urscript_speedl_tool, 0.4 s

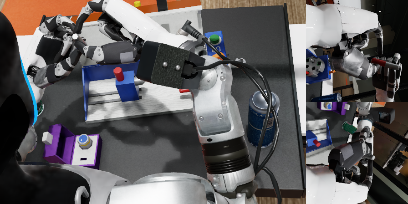R -185 421 425, -98 21 -2, -12 -50 86, 10, tips 10 91 180, 0 117 179, -11 83 117, -28 85 117, -46 87 119. L -191 446 443, 86 -43 -26, -2 49 -87, 23, tips 6 -83 183, -4 -124 180, -16 -83 118, -33 -83 117, -51 -87 118. Camera 740, -13 81 57, 99 16 0

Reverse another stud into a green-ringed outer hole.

speedl(in_tool([0.000, 0.000, 0.000, 0.00, 0.00, 0.00]), a=5) # right
rq_move(255) # right
set_thumb([0.000, 0.000, 0.000]) # right
set_index([0.000, 0.000, 0.000]) # right
set_middle([0.000, 0.000, 0.000]) # right
set_ring([0.000, 0.000, 0.000]) # right
set_little([0.000, 0.000, 0.000]) # right
speedl(in_tool([0.001, -0.002, 0.001, 0.01, 0.00, 0.00]), a=5) # left
rq_move(178) # left
set_thumb([0.000, 0.000, 0.000]) # left
set_index([0.000, 0.000, 0.000]) # left
set_middle([0.000, 0.000, 0.000]) # left
set_ring([0.000, 0.000, 0.000]) # left
set_little([0.000, 0.000, 0.000]) # left
